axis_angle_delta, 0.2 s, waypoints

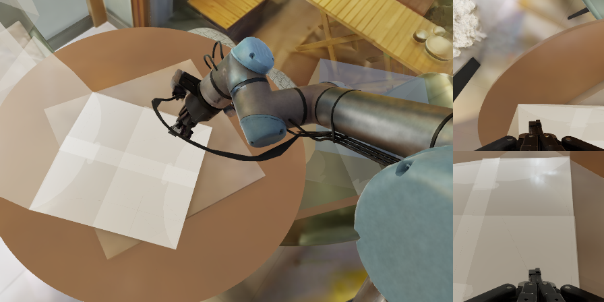R 593 -92 47, 11 44 -89, 85 -51 -14, 0. L 582 311 169, -30 -43 -85, 82 -57 0, 1. Camera 217 52 751, 36 -31 -88, -36 -91 18

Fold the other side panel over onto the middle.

right position: -0.1 0.0 -0.2; rotation: -0.46 0.88 0.09 0.4
left position: -2.1 -2.9 1.0; rotation: 0.63 -0.78 -0.01 0.7; gripper: 0.0
